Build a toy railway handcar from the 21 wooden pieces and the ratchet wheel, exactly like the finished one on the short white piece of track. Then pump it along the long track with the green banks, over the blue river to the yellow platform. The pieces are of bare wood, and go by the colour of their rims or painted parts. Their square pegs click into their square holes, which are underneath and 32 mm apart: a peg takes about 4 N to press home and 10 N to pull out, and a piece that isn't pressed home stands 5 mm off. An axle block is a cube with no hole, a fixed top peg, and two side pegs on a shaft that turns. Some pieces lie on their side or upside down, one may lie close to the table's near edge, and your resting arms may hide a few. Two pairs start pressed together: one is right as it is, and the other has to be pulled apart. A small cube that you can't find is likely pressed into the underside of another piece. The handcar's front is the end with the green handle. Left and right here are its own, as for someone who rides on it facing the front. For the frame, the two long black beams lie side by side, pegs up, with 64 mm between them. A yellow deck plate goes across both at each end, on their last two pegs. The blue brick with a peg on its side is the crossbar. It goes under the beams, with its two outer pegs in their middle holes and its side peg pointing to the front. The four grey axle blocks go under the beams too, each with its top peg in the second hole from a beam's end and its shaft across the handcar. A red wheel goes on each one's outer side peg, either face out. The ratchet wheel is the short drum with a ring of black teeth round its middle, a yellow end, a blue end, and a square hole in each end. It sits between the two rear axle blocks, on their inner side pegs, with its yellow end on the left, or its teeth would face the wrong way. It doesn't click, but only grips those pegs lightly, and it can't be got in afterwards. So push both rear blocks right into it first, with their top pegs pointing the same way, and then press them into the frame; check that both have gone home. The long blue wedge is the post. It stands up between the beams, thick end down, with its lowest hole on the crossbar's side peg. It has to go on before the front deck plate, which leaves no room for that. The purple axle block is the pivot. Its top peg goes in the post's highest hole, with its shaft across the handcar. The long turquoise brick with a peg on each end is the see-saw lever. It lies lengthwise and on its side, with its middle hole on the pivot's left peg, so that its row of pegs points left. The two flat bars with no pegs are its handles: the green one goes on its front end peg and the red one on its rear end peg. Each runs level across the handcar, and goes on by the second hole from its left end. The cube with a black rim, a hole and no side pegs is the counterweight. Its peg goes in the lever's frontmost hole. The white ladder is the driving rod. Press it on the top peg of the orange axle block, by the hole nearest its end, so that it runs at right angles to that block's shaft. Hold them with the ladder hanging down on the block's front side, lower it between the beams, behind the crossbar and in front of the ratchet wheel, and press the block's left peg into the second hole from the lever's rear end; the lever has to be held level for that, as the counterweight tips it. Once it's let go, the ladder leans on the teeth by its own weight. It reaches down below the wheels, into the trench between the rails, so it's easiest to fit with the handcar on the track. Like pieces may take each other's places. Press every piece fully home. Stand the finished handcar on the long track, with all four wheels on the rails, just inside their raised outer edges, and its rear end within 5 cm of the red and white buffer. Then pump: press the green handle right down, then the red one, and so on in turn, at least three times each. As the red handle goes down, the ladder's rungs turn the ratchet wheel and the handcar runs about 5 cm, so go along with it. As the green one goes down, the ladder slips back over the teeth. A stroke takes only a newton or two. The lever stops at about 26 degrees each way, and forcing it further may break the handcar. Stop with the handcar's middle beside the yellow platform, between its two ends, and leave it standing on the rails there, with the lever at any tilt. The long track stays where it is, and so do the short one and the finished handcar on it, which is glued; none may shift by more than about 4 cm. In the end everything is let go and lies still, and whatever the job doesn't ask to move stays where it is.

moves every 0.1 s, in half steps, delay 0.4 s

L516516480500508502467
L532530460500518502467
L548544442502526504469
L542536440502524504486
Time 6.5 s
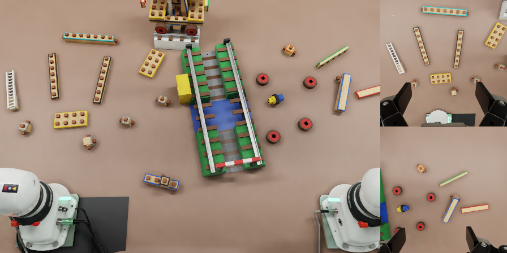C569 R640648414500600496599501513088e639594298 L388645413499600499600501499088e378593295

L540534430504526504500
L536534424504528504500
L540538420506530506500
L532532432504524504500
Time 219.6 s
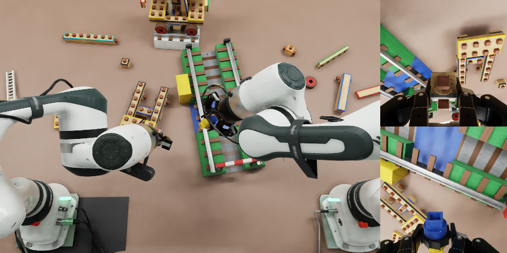C569 R514708335455589505547529416045e626592275 L478707325510590543410490541032e371593262

L570508518508516508490
L556510522504510504490
L540510516502506502490
L528506510
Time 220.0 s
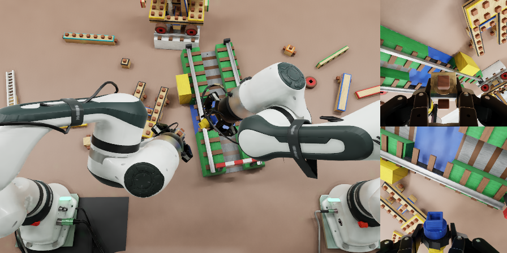C569 R514708335455589505547529416045e626592275 L494703323512584553429469564032e382592269

L520504502
L516500500504506500490
L516500500504506500490
L514500500504506500490
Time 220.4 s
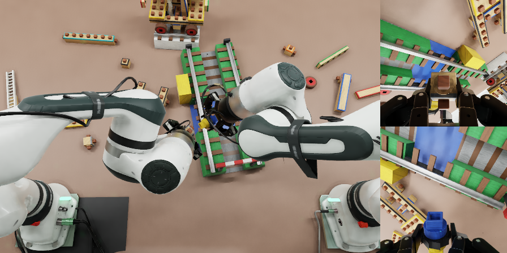C569 R514708335455589505547529416045e626592275 L500704326511584553433467566032e388592274

L514502498
L510504498
L508504500
L504504500
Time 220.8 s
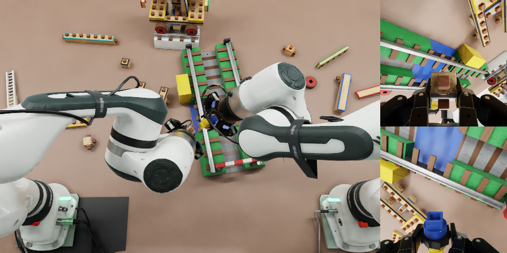C569 R514708335455589505547529416045e626592275 L500704326512583554433466567032e389592275

hold
hold
hold
hold
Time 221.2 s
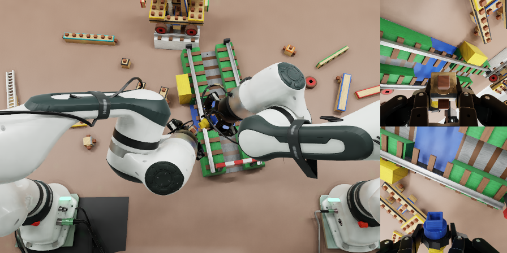C569 R514708335455589505547529416045e626592275 L502704326512583554435465568032e390592275

hold
hold
hold
hold
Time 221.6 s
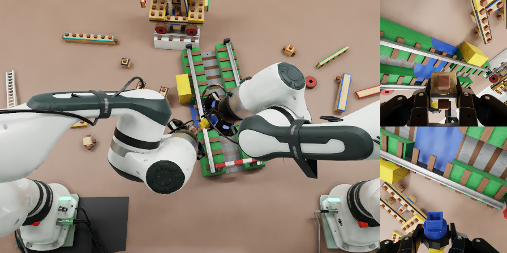C569 R514708335455589505547529416045e626592275 L502704326512583554435466567032e390592276

R504502498
R504502498
R504502498 L498500502506500502490
R504502498 L498504506514502506490
L502506508512500506490
L506510508508500506490
L510508508
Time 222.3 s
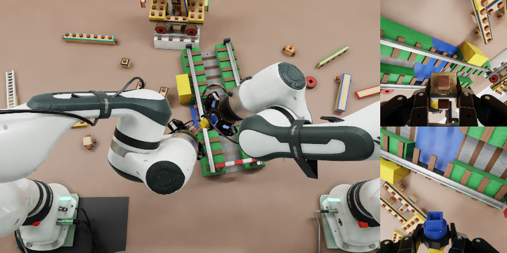C569 R514708335455589505547529417045e627592275 L502704326512583554434466567032e390592276

L512506512
L510506512
L510506512
L508506510
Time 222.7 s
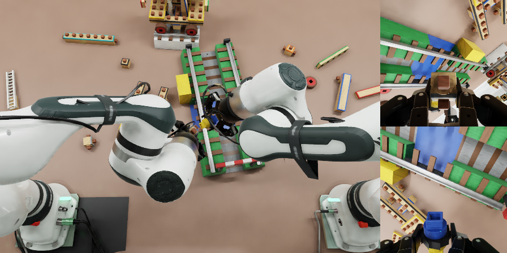C569 R515708335455589506547529417045e627592274 L503704327513580559436461566032e391592276

L506506510
L506504508
L504504508
L504504508
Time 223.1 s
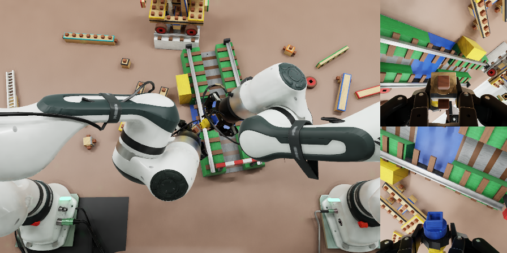C569 R515708335455589506547529417045e627592274 L504705328513580559436461566032e393593278

L502504508
L502504508
L500504508
L500504506
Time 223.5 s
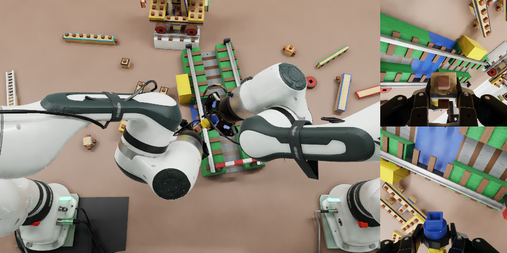C569 R515708335455589506547529417045e627592274 L505705328513580559436461566032e393593279

L500502506
L500502506
L502502504
L502504502
hold
